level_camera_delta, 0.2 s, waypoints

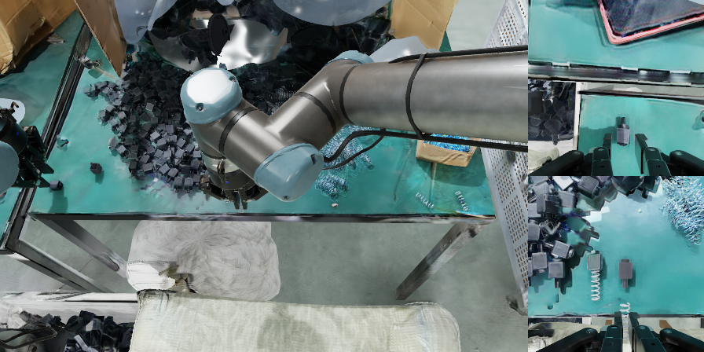R -95 672 326, 0 100 0, 100 0 -5, 10. L -505 664 395, 0 100 0, -2 0 100, 28. Camera 716, -6 87 49, 100 7 0

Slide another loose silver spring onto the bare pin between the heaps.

R502511499500500500490 L500500500500500500501
